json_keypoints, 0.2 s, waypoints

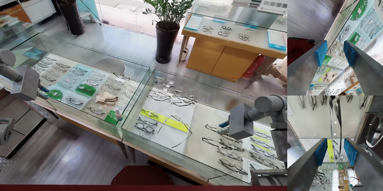R 338 -411 28, 9 20 -98, -92 40 0, 35. L 503 532 104, 22 -6 -97, 96 18 20, 35. Base. Head 0 55. Camera 60 0 704, 59 0 -81, 0 -100 1
{"right": {"points": [328.1, -434.5, 145.1, 363.7, -421.9, 27.9, 313.1, -399.7, 27.9]}, "left": {"points": [477.0, 538.3, 220.7, 529.2, 536.6, 109.3, 476.5, 526.9, 98.2]}, "base": [0.0, 0.0, 0.000], "head": [0.000, 0.959]}

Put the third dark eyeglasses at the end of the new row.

{"right": {"points": [323.2, -434.6, 148.5, 358.7, -422.0, 31.3, 308.5, -400.0, 31.3]}, "left": {"points": [478.2, 537.3, 220.8, 529.3, 536.6, 108.8, 476.4, 526.5, 98.2]}, "head": [0.000, 0.954]}
